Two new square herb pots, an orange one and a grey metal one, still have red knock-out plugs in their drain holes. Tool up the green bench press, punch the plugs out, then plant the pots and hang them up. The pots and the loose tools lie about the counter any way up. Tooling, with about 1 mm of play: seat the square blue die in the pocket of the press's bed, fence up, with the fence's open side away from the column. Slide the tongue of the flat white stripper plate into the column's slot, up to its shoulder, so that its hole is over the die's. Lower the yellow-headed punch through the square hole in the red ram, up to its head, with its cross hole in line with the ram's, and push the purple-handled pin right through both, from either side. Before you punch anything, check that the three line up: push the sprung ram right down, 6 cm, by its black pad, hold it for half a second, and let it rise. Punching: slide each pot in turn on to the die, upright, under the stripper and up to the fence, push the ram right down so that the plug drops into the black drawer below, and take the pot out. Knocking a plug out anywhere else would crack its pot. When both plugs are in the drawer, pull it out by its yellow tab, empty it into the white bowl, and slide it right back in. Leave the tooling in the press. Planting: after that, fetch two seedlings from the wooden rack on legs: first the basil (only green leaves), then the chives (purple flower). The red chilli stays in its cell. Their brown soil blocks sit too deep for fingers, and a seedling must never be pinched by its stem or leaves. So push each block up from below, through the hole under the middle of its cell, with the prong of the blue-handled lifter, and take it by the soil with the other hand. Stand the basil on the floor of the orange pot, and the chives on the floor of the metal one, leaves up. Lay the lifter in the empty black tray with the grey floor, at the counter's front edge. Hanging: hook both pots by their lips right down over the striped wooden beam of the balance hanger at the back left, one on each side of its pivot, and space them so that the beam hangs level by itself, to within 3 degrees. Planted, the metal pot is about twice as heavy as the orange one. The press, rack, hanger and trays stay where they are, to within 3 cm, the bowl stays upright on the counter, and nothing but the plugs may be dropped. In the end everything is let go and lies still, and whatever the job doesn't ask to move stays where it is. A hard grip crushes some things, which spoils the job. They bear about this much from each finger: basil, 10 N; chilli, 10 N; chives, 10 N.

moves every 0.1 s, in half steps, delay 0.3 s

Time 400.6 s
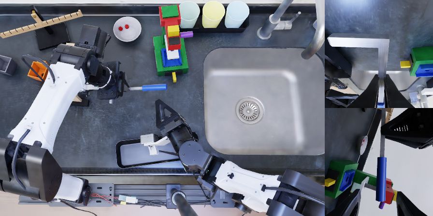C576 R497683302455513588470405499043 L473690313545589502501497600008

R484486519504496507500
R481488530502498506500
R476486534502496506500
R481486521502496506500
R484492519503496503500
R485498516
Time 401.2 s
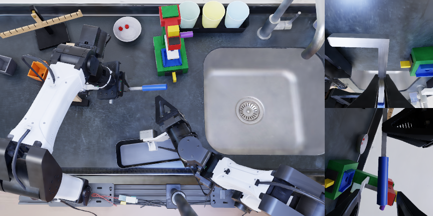C576 R497683305457513589470405500043 L473690313545589502501497600008

R485498516
R485496516
R485494513500496503500
R486494515
R488496510
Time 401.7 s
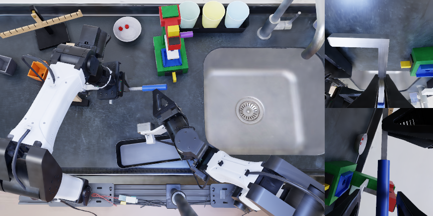C576 R495684310456513589470405499043 L473690313545589502501498600008

R488502510
R488504510499498498500
R489500509
R491496505
R493498501
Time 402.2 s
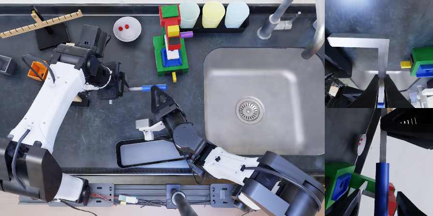C576 R494684313456513589470405500043 L473690313545589502501498600008

R493500501
R493500501
R494500500
hold
hold
hold
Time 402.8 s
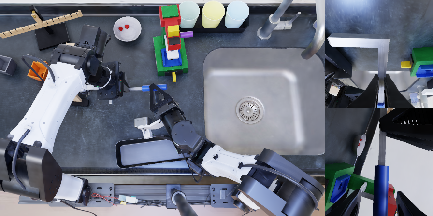C576 R493683313456513589471404499043 L472690313545589502501498600008

R500500500500500500460
R500500500500500500460
R500500500500500500478
R500502500500500500485
R500500500500500500485
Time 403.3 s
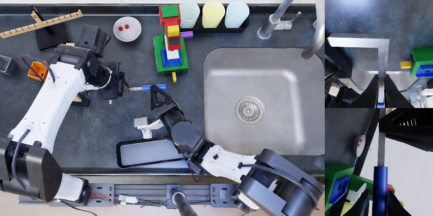C576 R492683313456513589471404499019 L472690313545589502501498600008

R500500500500500500485
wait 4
L500500500500500500533
L500500500500500500533
L500500500500500500524
hold
hold
hold
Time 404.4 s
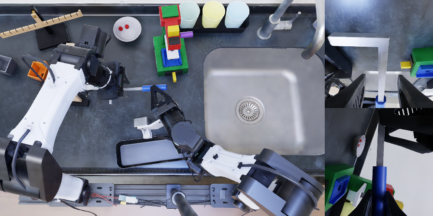C576 R492684313456513589471404499016 L472690313545589502501498600039

L492480494500502500500
L484462485498504501500
L477440483500506500500
L470422487503508500500
R490526501483498502490 L457418493509514508500
R479550500467494502490 L450420491513522515500
R469564503454494505490 L448432495520532520500
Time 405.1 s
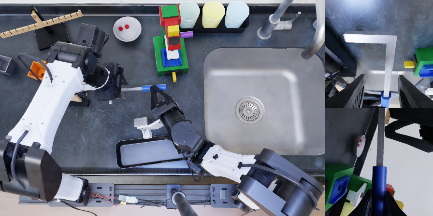C576 R492684313456513589471404499016 L471687311544590499503500600040

R467572505446496507490 L448442498525538523500
R470574505440498507490 L448458498529542525500
R473574502438502508490 L448464498531544526500
R477572498436504508490 L446476499534546526506
R482572492436506508490 L447482503534546526506
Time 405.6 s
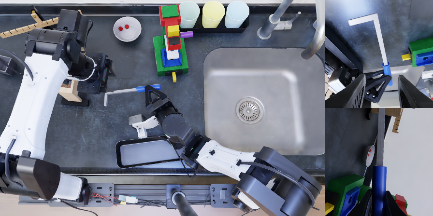C576 R487689315452526584473405515016 L463676312538593501518491598040

R490570488434510507490 L447484512536546527505
R493566485436512505490 L448488516538546528500
R497562481436514505490 L448490519538546528500
R503558479436516503490 L449486523539548530500
R507554475436520503490 L447484525541548528500
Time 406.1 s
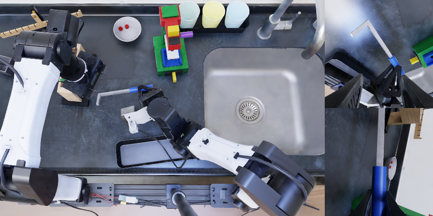C576 R481697317451549572479413545016 L455674312527596506545482588046

R510550472436522503490 L447484525539548530500
R514548467436524500490 L444484524540548531500
R518546466436524500490 L446482526540550531500
R520542462438524498490 L447480527542550530500
R521538460438526498490 L448480529542550530500
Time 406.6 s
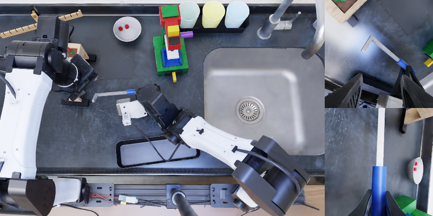C576 R479702316454568557489431572016 L447674312517598514570478568047

R516536460438524498490 L448478529542550533500
R510534460438520498490 L450478530542550533500
R504538465438518501490 L451476532543550531500
R500542466436514503490 L454474532543550529500
R498544470437514504490 L457472532545550527500
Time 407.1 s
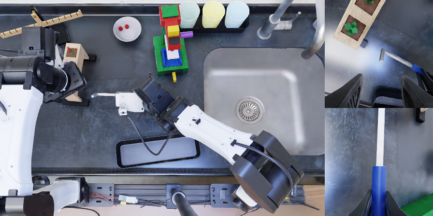C576 R479704314458581540501456590016 L439675311510596525589481541047

R496544474440514504490 L461470534544550526500
R494540478450512504490 L461474534544548526500
R490536482459510501490 L464478534545548524500
R486532483472506501490 L469488535538538520500
R483528483482502500490 L478492535534528515500
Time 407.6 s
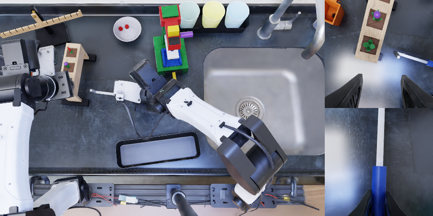C576 R476709314456588519511485598016 L430675311505593536599490513047

R484524485487500501490 L484490540529522512500
R488520486490500501490 L490484538526516509500
R487516488492500499490 L495480536525510505500
R487514488493500501490 L496484535523506502500
R485514489493498501490 L499490533520504501500
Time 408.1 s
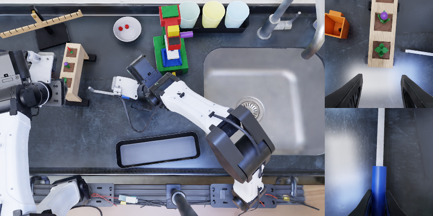C576 R474714315455589511514495599016 L425679311504590543600498495047

R485516486493498501490 L499492533517504501500
R485516486494498500490 L499494533517504501500
R485514486494498500490 L499492533517504501500
R487510485494498500490 L501490531516504500500
R490508488494498500490 L501486531516502500500
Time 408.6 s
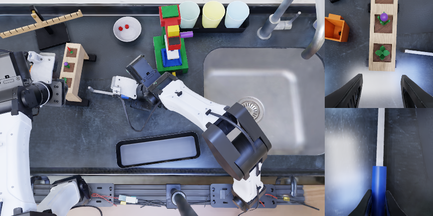C576 R473715316455589511514495599016 L425681312504590544600499493047

R492508488494498500490 L501486531516502500500
R492508488494500500490 L501486531516502500500
R494510487494500500490 L498486531516502500500
R494508487494500500490 L500488527514502501500
R496504490 L500490521510502499500
